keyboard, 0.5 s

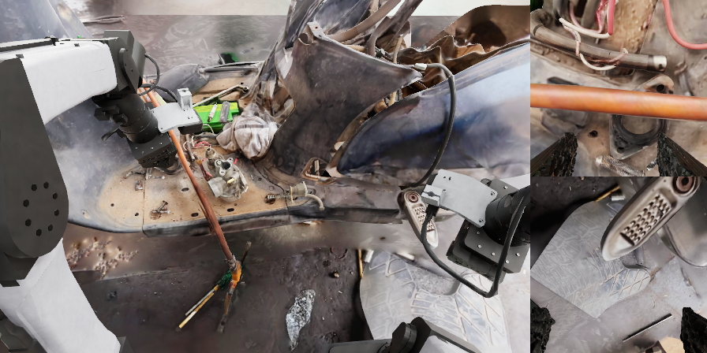R 319 427 158, 12 98 17, 55 -20 81, 79. L -180 515 353, 12 98 12, 49 5 -87, 52. Camera 556, 4 86 51, 100 -4 0

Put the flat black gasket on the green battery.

R> x1
